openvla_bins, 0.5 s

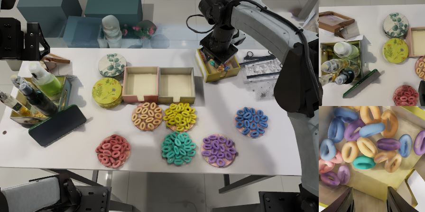R 183 -151 759, 4 36 93, 67 68 -29, 35. L -282 -119 457, 4 -6 100, 100 3 -4, 98. Camera 679, -2 -43 -90

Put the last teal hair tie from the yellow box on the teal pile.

128 128 128 128 130 128 91 128 128 128 128 128 128 255
